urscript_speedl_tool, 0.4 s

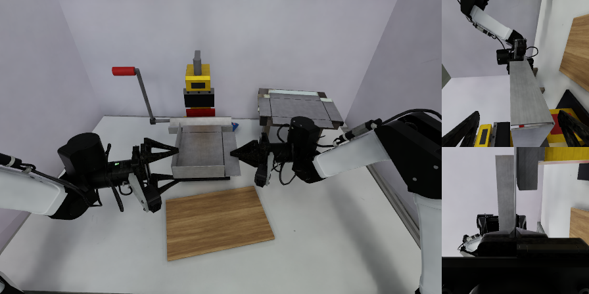R 42 416 442, -100 2 -4, 2 100 -4, 2. L -105 384 366, 97 5 25, -5 100 -1, 95. Camera 589, 1 66 75, 100 -1 0

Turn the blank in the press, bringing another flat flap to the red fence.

speedl(in_tool([0.000, 0.000, 0.000, 0.00, 0.00, 0.00]), a=5) # right
rq_move(255) # right
speedl(in_tool([-0.001, 0.001, 0.000, 0.00, -0.01, 0.00]), a=5) # left
rq_move(2) # left
